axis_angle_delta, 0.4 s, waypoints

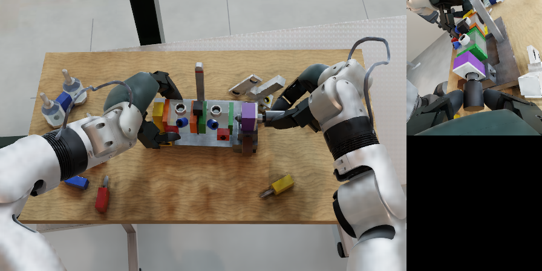R 366 -91 161, -31 83 -47, 80 -4 -60, 24, tips -26 62 123, -24 93 120, -53 37 50. L 365 67 166, -3 -72 -70, 100 -4 1, 53, tips 22 49 121, 24 111 119, 49 35 46. Camera 1 3 803, 46 3 -89, 1 -100 -3

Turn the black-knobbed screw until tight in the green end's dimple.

right position: 0.1 -0.1 0.2; rotation: 0.03 -1.00 0.00 5.7; gripper: 4.1; thumb: -0.1 -0.4 0.1; index: -0.1 0.3 0.1
left position: 0.0 0.0 0.1; rotation: -1.00 -0.04 -0.03 0.7; gripper: 0.8; thumb: 0.0 0.0 0.0; index: 0.0 0.0 0.0
